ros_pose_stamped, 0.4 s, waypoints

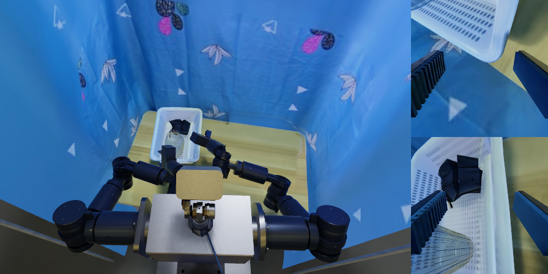R 536 36 149, 68 39 -62, -3 -84 -55, 56. L 401 226 154, 57 48 -66, -77 2 -64, 56. Camera -171 -23 1284, 53 2 -85, 3 -100 -1
right_pose: {position: {x: 0.5358, y: 0.0363, z: 0.1486}, orientation: {x: -0.893, y: 0.117, z: -0.346, w: 0.262}}
right_gripper: {position: 0.0558}
left_pose: {position: {x: 0.4008, y: 0.2263, z: 0.1538}, orientation: {x: -0.695, y: 0.591, z: -0.067, w: 0.404}}
left_gripper: {position: 0.0558}

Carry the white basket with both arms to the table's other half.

finished: true
